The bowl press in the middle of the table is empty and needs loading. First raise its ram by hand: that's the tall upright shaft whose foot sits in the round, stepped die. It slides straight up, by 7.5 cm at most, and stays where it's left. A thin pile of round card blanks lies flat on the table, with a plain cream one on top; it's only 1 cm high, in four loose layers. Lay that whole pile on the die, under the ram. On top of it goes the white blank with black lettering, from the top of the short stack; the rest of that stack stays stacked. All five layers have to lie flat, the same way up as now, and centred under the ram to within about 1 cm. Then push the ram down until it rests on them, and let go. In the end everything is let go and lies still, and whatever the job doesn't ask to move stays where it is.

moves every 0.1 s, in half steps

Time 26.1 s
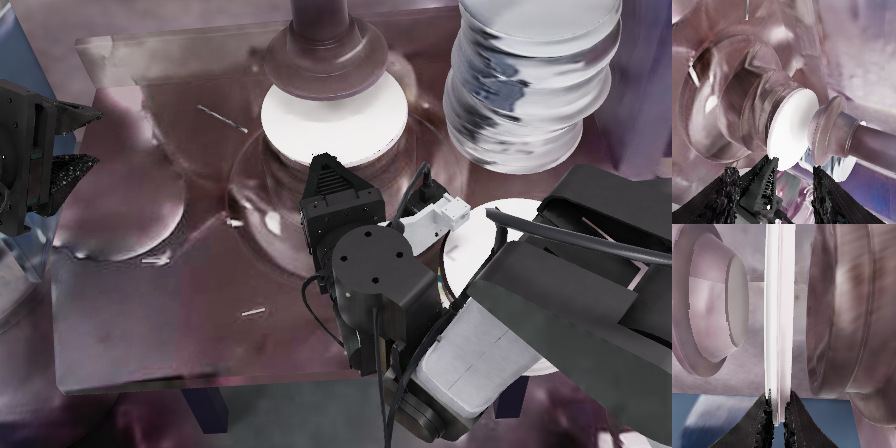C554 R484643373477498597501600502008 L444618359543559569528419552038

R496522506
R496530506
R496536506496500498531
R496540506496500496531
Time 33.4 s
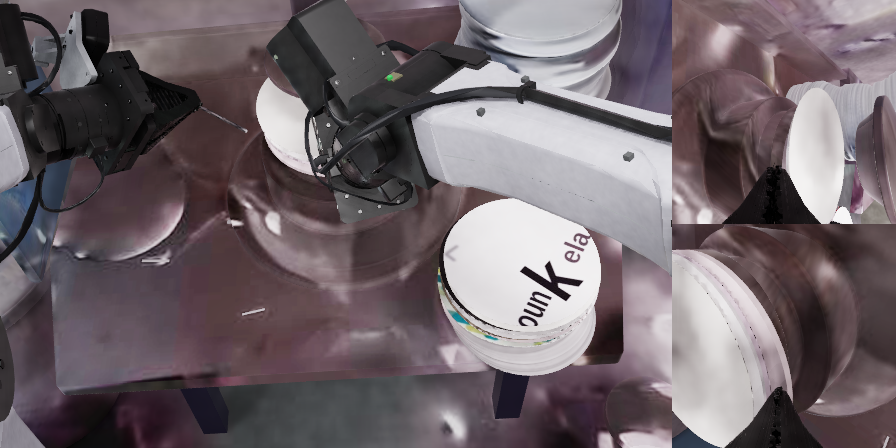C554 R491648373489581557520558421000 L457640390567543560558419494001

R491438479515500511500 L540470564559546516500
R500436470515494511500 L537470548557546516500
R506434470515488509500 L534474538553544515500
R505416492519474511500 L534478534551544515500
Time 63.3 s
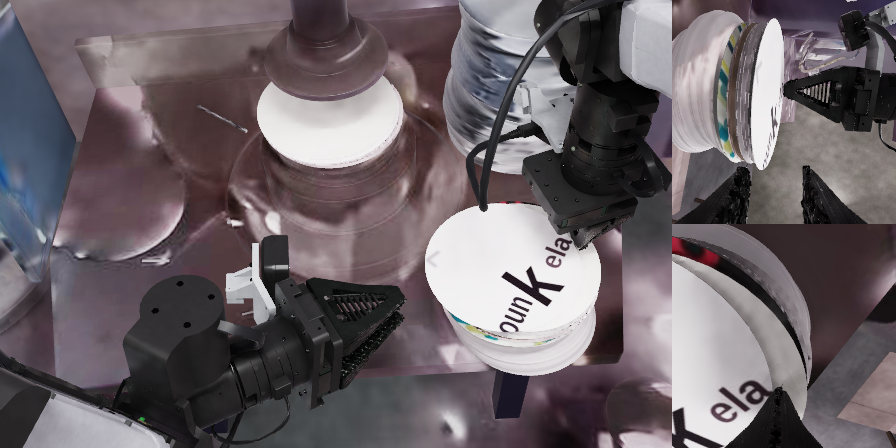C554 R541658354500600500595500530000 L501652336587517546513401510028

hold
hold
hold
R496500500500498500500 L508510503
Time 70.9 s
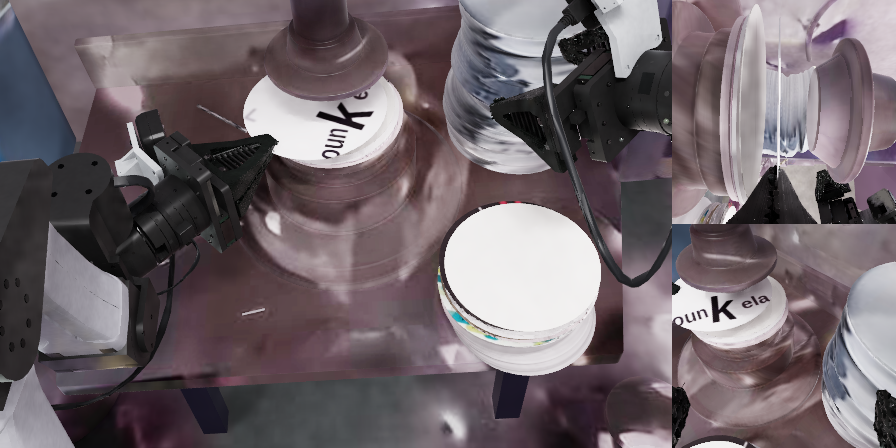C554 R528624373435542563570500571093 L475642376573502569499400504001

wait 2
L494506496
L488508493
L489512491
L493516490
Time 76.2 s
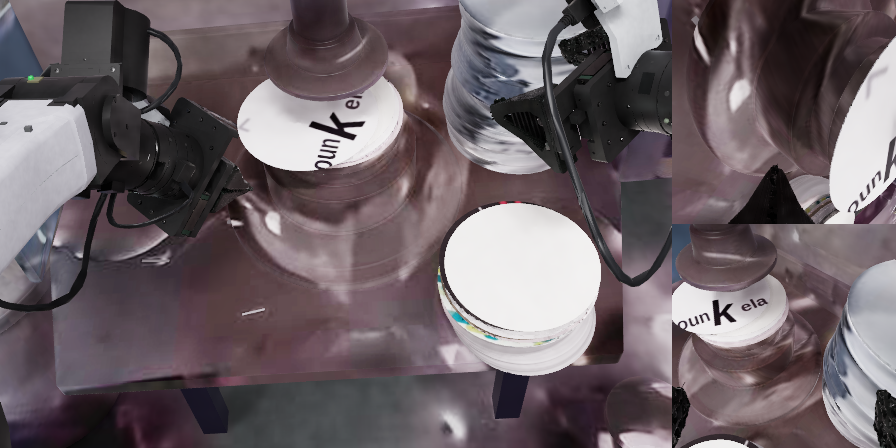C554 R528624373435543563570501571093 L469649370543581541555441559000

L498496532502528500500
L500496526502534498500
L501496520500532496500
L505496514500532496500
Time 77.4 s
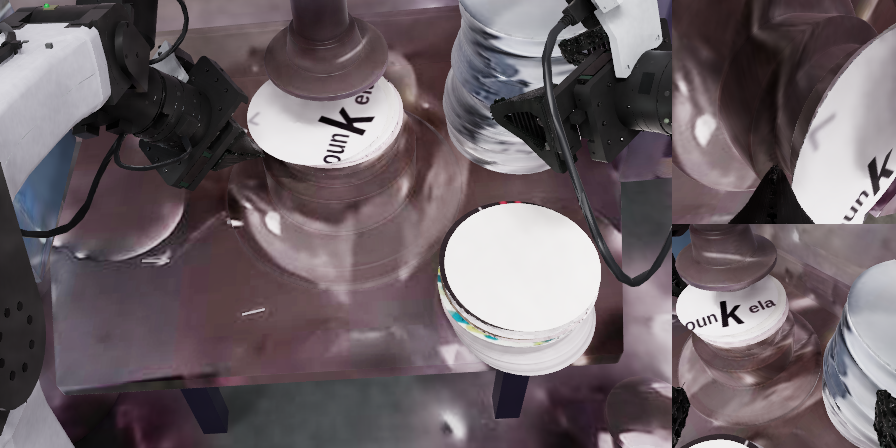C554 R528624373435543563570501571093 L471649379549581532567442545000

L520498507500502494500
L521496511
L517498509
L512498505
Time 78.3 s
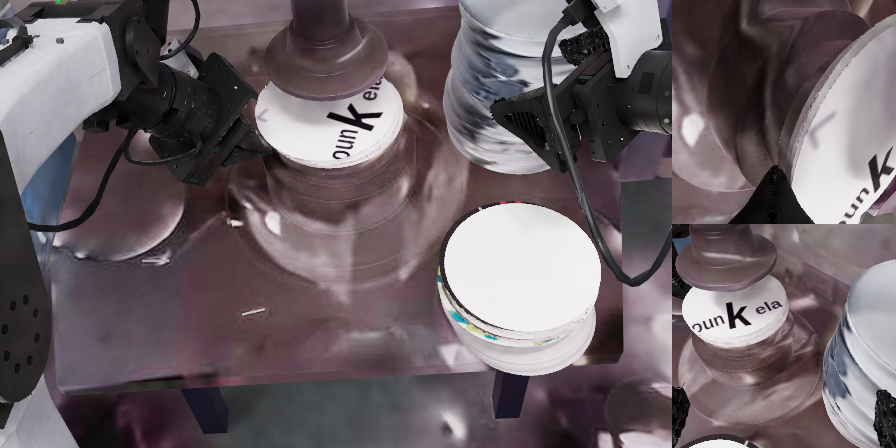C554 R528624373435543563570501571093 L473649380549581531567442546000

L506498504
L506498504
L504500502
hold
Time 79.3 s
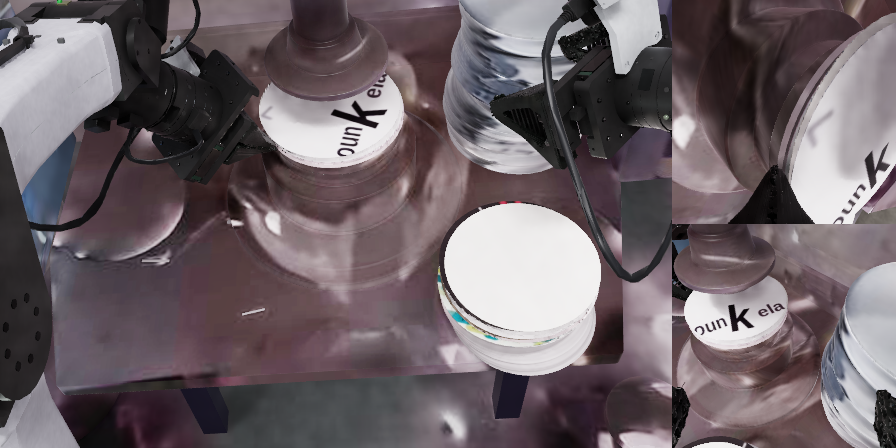C554 R527623374435542563570501572093 L474648380551580531566440545000

R390414543515464523500 L450492463
R368400538518454529500 L437482450
R368396532518452531500 L430456432
R370396532516452531500 L431434420
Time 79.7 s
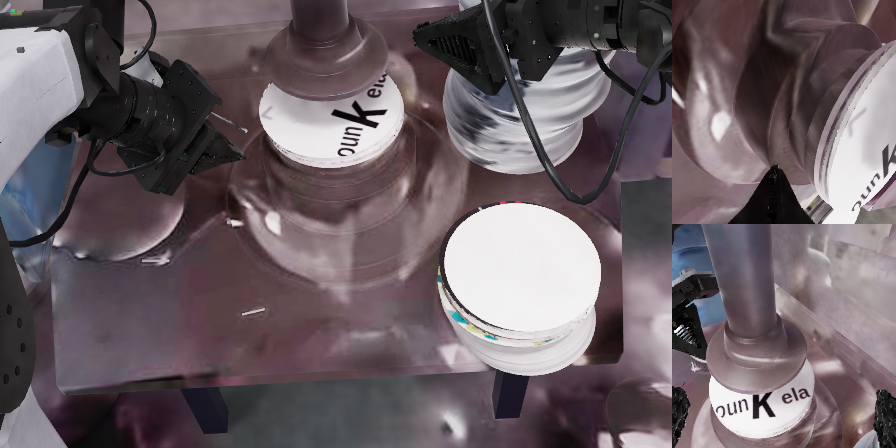C554 R510609384420530552555501584093 L465646377551579533565439546000

R379416526514452527500 L430428410
R389436519509454523500 L432430406496506502500
R406464510505456518492 L436430406494506502500
R418480505501456514492 L438424408496508502500
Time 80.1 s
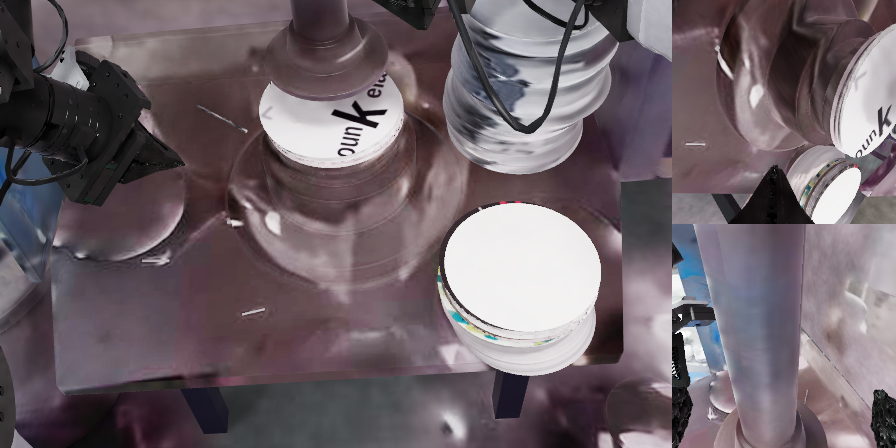C554 R494600391409519537538499593089 L453637367550580533564440547000

R424490503501456512490 L461440424498508502500
R426498501499456510494 L484460441498508500500
R445506489494466506500 L503478456498510500500
R465512480492476502500 L504484466498506500500
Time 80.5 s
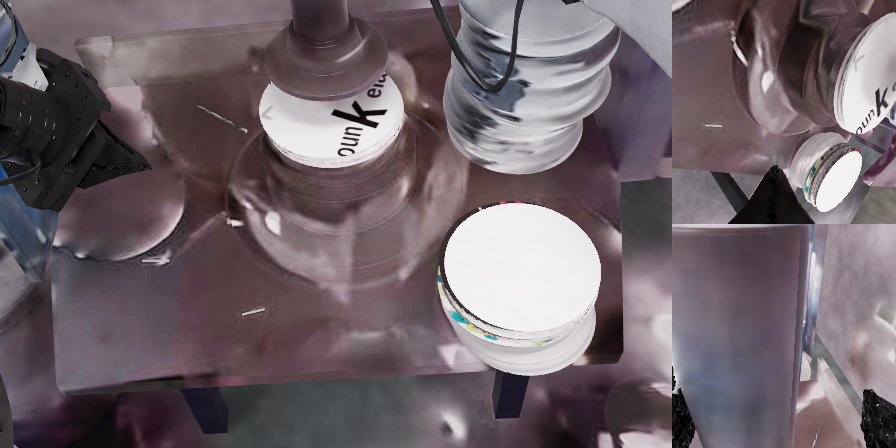C554 R486598394404514524524498597081 L449633363551580533565440546000

R480514473492484500500 L502482472
R485510477494488500500 L502482474
R487510479494488500500 L501482478
R487510481494488500500 L499486486
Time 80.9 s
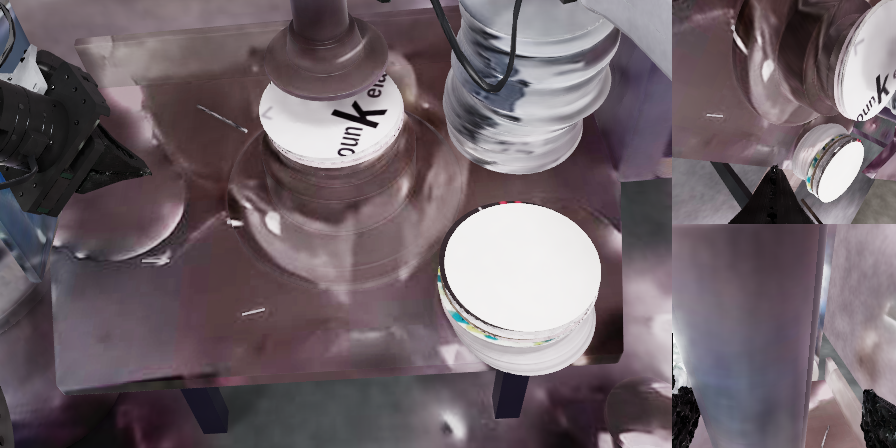C554 R485598393403514521521500598081 L450631360551580532566440545000

R487508483496490500500 L498494494
R489508491498494500500
R494508496
R500508502
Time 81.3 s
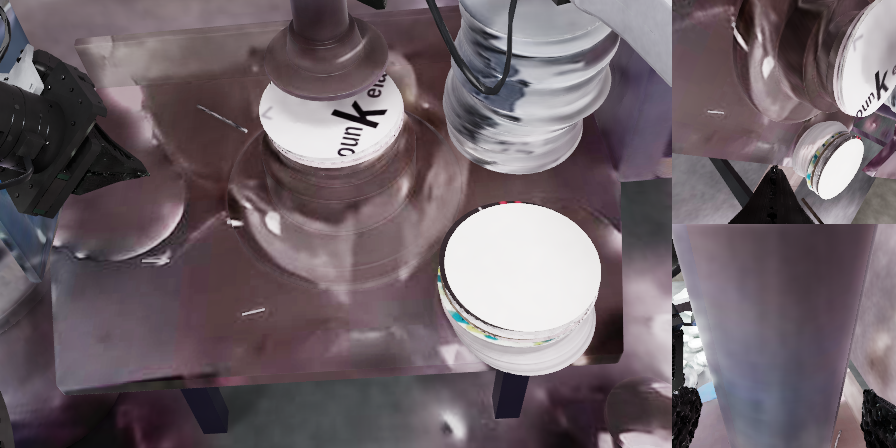C554 R483598391402513517517501598081 L450630359551580531566440545000

R502506504
R502506504
R502504502
hold
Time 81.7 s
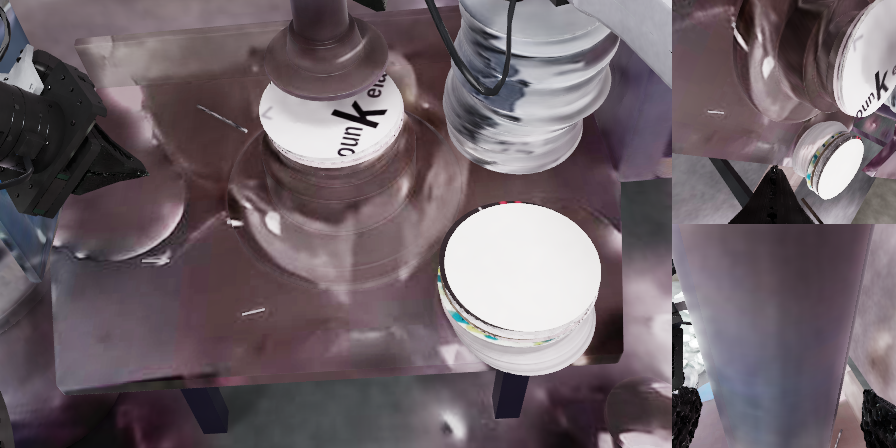C554 R483599391402514517517501599081 L450630359551580532566440545000

hold
R502502502498502500460
R502502502498502500460
R502502502500502500460
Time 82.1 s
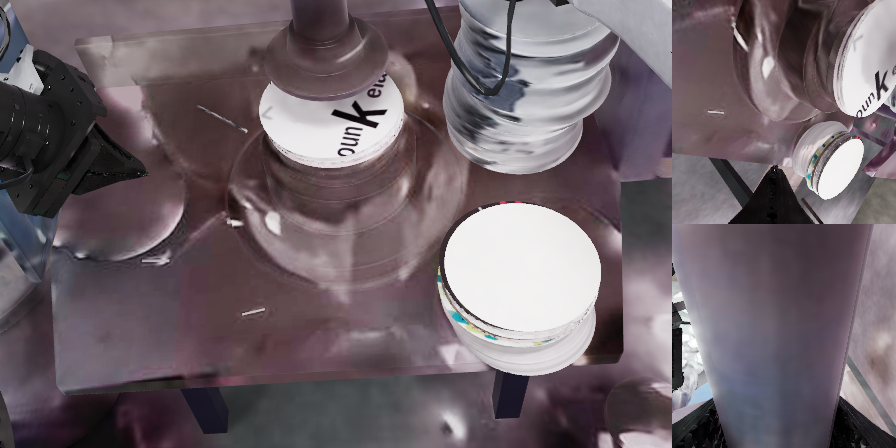C554 R483599391402514517517501598046 L450630359551580532566440545000

R502502500498500500460
R502502500498500500460
R500502500498500500460
R500516500
R500532500
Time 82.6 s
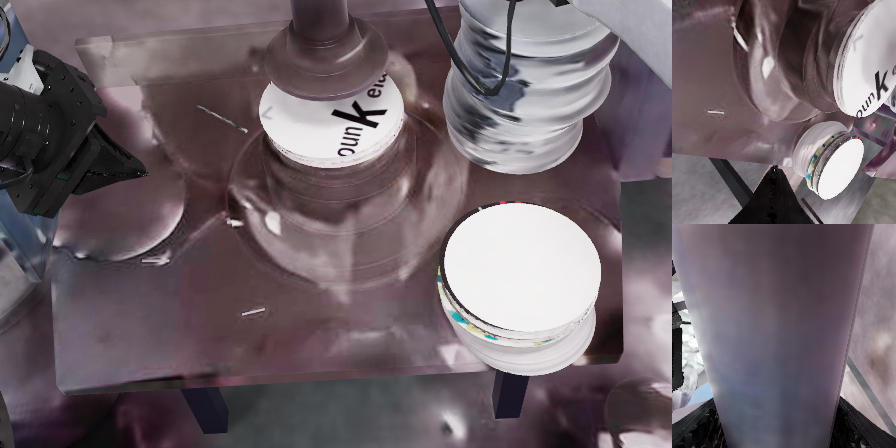C554 R483599391402513517517500599046 L450630359551580532566440545000

R500546500
R502560500
R502574502494502496490
R500586502494502494490
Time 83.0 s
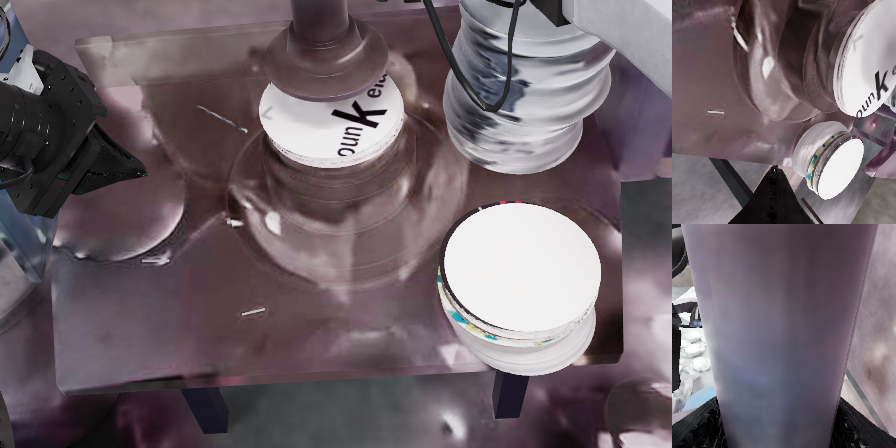C554 R483599391402509517517498599046 L450630359551580532566440545000

R500598502492502493490
R500608502491502491490
R500612500491502491490
R500614500491502489490
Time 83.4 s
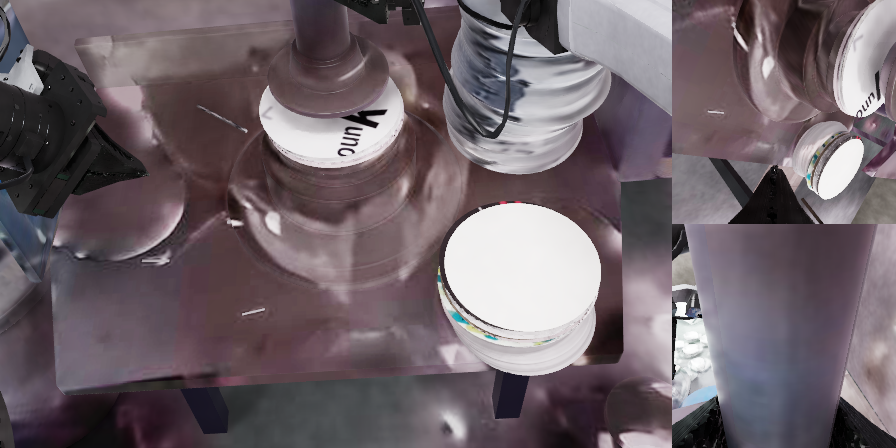C554 R483605391402508518518498598046 L450630359551580532566440545000

R500616500491500489490
R500618500491500489490
R500608500491500489490
R500610500491498489490
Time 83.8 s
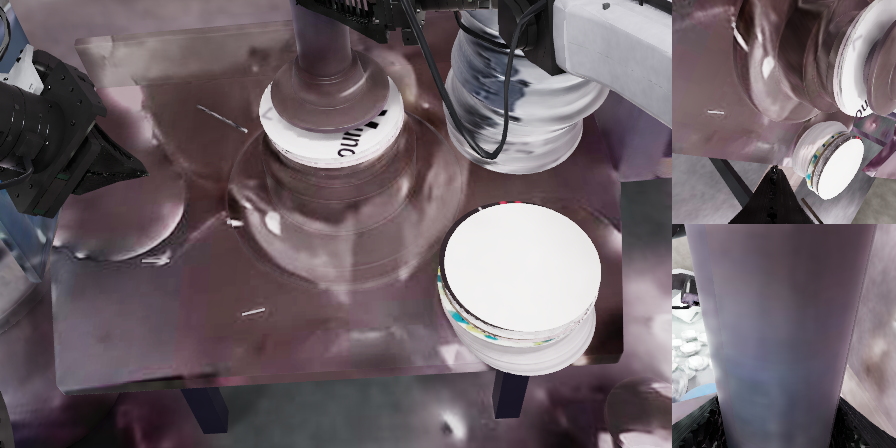C554 R483609391402508519518498598046 L450630359551580532566440545000

R500614500491498489490
R502622500489498489490
R502622500489498489490
R500622500489498487490
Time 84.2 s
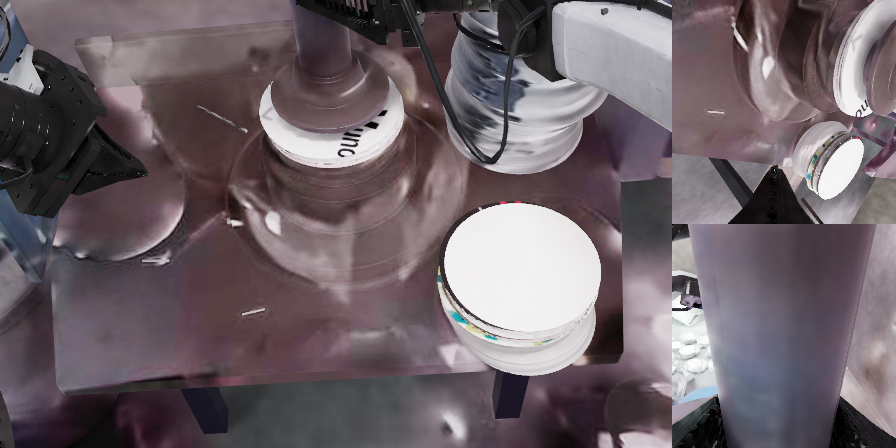C554 R483609391402506519519497598046 L450630359551580532566440545000

R500628500491498487490
R500632500491498487490
R500638500491498485490
R500644500489498485490
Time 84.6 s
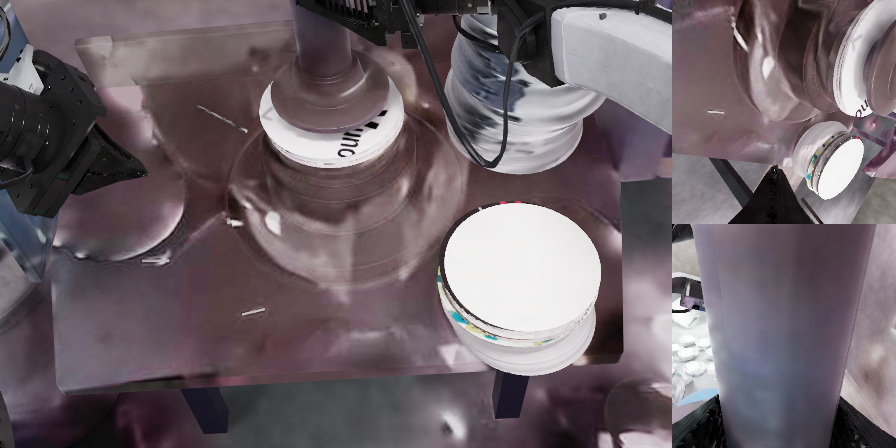C554 R483609391402505519519497598046 L450630359551580532566440545000

R500644500489498483490
R500642500489498483490
R500642500489498483490
R500642500489498483490
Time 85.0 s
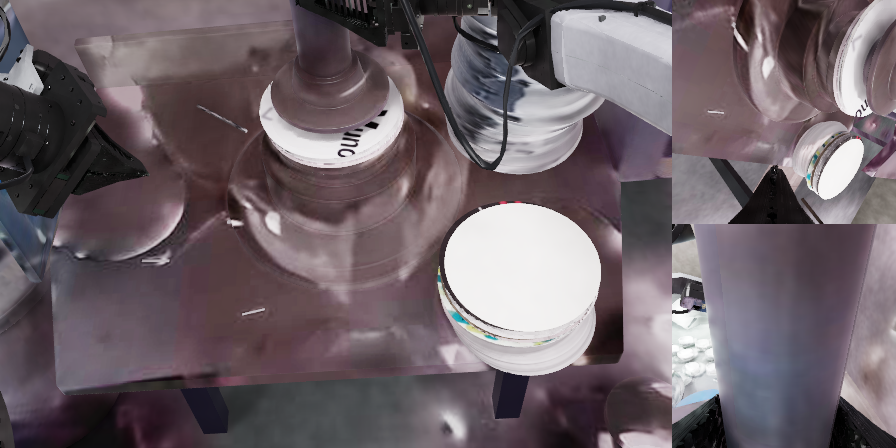C554 R483609391402504519519496598046 L450630359551580532566440545000

R500642500489498483490
R500642500489498483490
R500644500487498481490
R500644500487498481490
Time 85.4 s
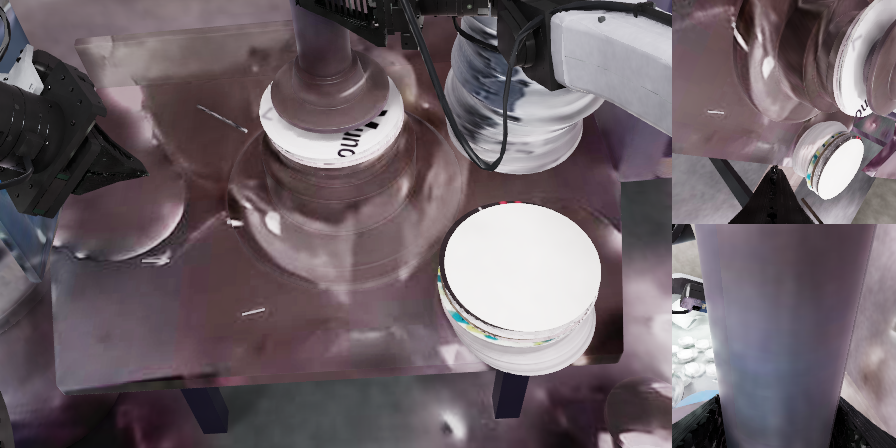C554 R483609391402504519519496598046 L450630359551580532566440545000

R502642500487498481490
R500642500487498481490
R500644500487498481490
R500642500487498481490
R502644500487498481490
R500500500500500500490
hold
R500512500
R500512500
R500512500496500498523
R500512500496500498523
R500512500496500498520
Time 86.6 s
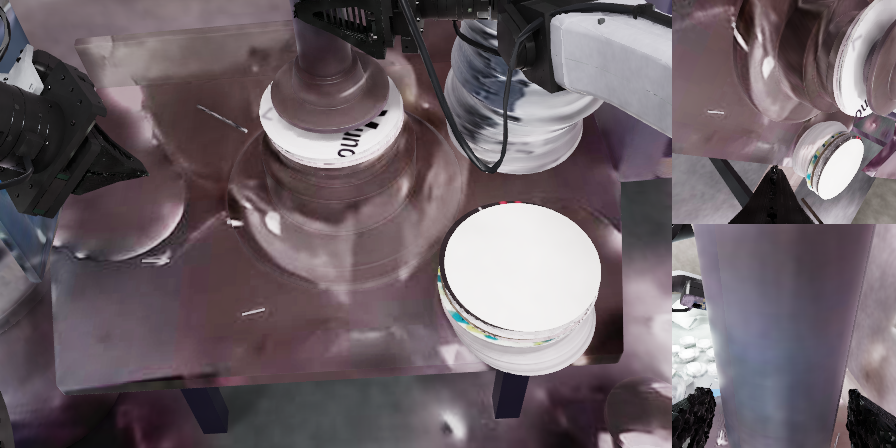C554 R483610391402505519519498598067 L450630359551580532566440545000

R500506500
hold
hold
R524500493498512494508
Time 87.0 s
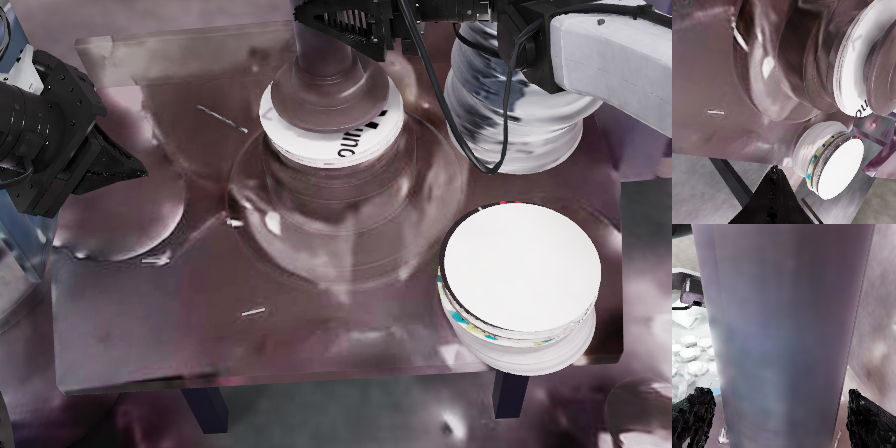C554 R483611391402505519519499598069 L450630359551580532566440545000

R545500483493522488508
R566492468489534483500
R584456463495544480500
R588434458505544482500
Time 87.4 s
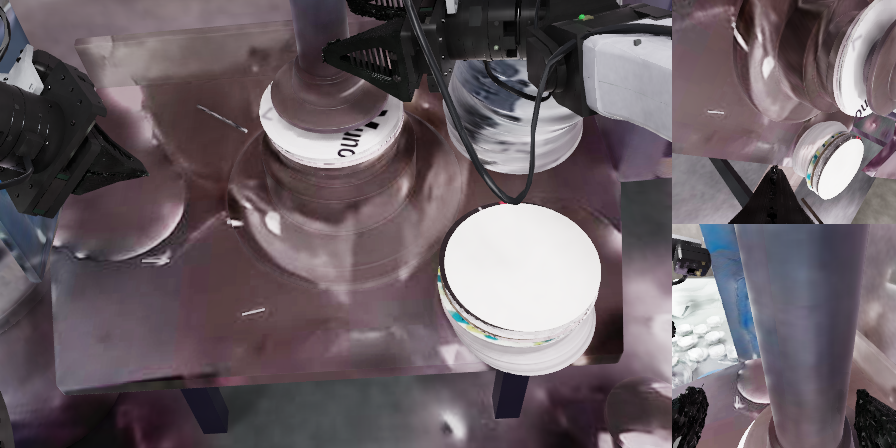C554 R491617385406517529530508595075 L450630359551580532566440545000

R583442455507540486500
R577466451505538486500
R577480449501536488500
R575476447503536488500
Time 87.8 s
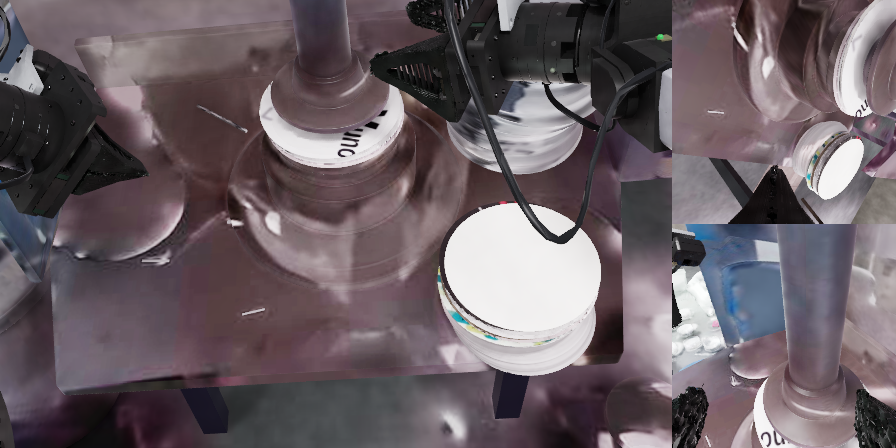C554 R502615376413524542545507589075 L450630359551580532566440545000

R577466445505536490500
R556464462509528491500
R535466482510518495500
R520476499508512496500
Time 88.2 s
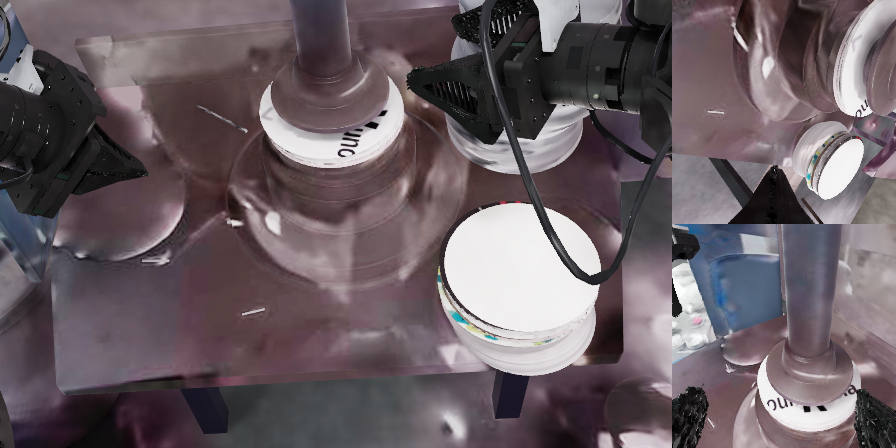C554 R508613370418526550553505584075 L450630359551580532566440545000

R514482503506510498500
R514478503508510498500
R514476503510508499500
R512476501510506499500
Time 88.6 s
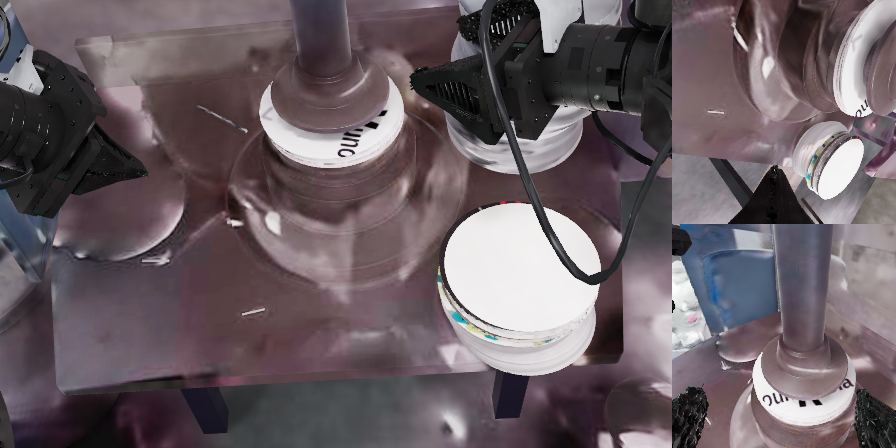C554 R509613370419528552556505583075 L450630359551580532566440545000

R508476500508504500500
R502480500508502500500
R500488500
R498492500
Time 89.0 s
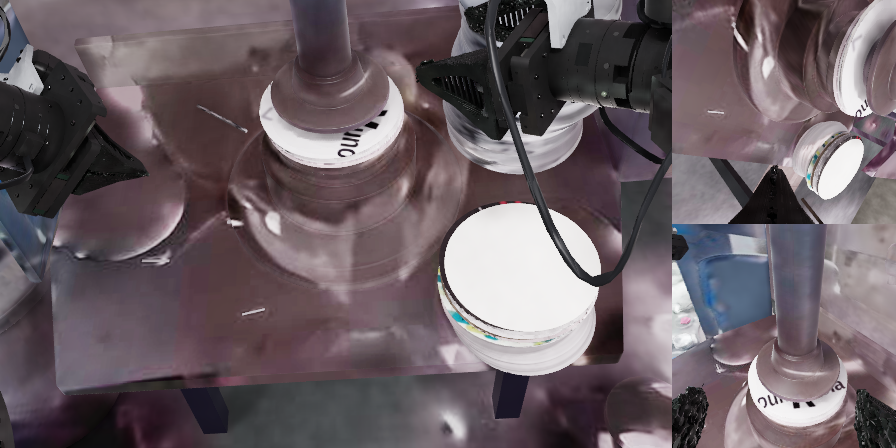C554 R510611370420527554557503582075 L450630359551580532566440545000

R498494500
R498494500
R498494500
R498494500
R498494500
R498494500
R498494500
R498494500
R498496500
hold
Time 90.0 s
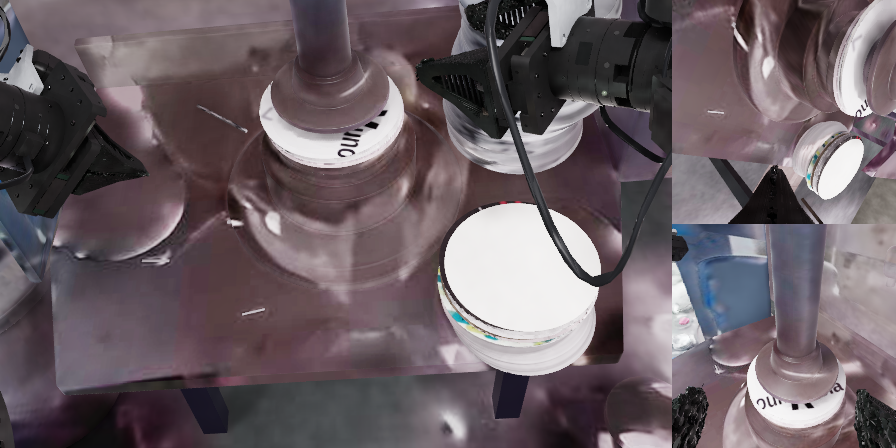C554 R510611370420526555557502582075 L450630359551580532566440545000

hold
hold
hold
L500500500500500500540
L500500500500500500540
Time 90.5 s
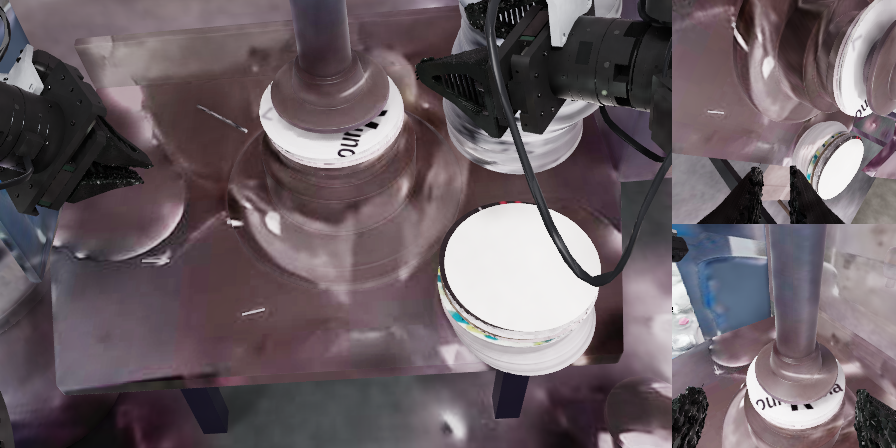C554 R510611370420526555557502582075 L450630359551580532566440545028

L500500500500500500540
L500500500500500500540
L500500500500500500540
L500500500500500500526
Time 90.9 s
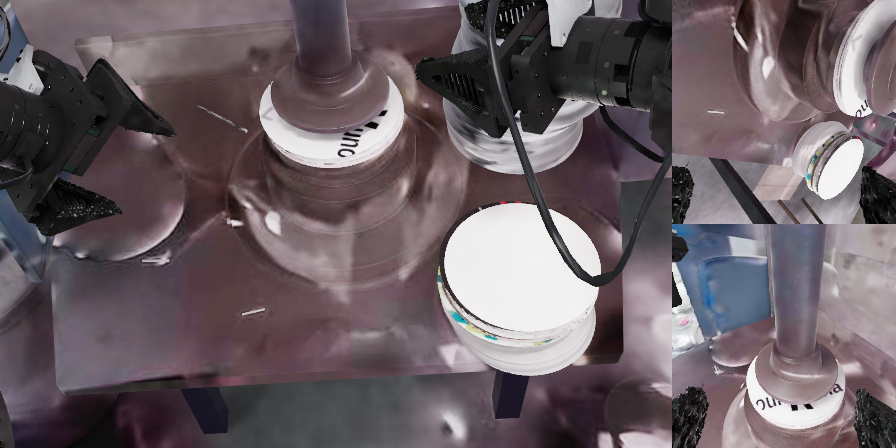C554 R510611370420526555557502582075 L450630359551580532566440545087

L500500498500500500511
hold
hold
hold
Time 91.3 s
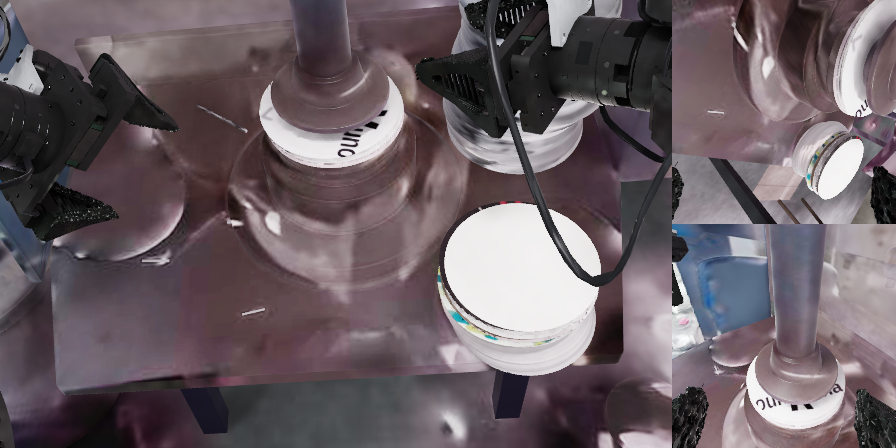C554 R510611370420526555557502582075 L450630359551580532566440545094

hold
hold
hold
hold
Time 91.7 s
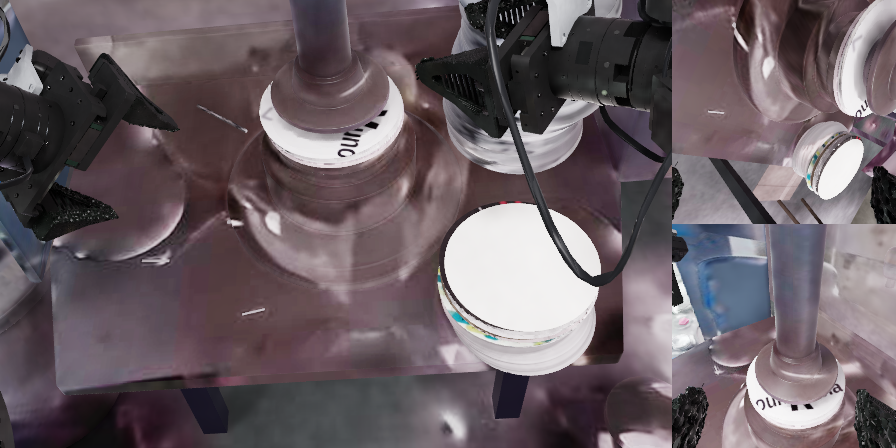C554 R510611370420526555557502582075 L450630359551580532566440545094

hold
hold
hold
hold
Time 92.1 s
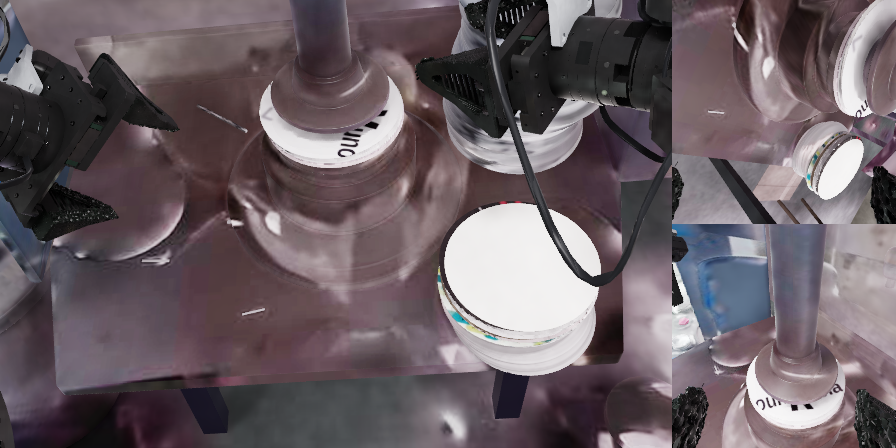C554 R510611370420526555557502582075 L450630359551580532566440545094

hold
hold
hold
hold
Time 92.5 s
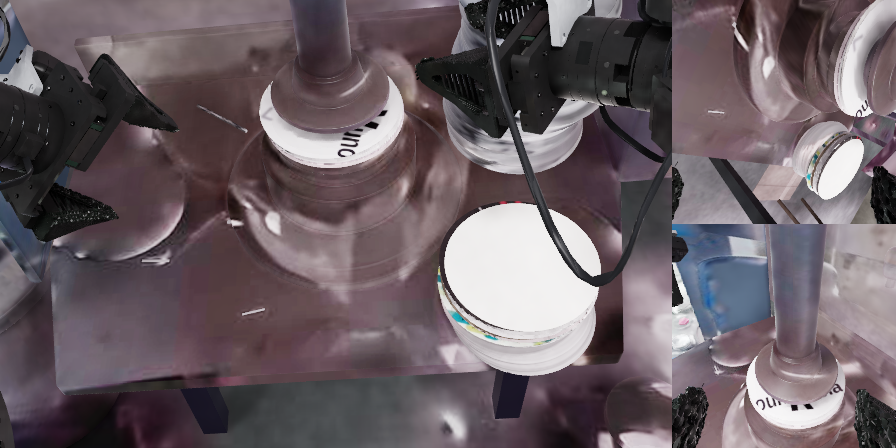C554 R510611370420526555557502582075 L450631359551580531566440545094

done
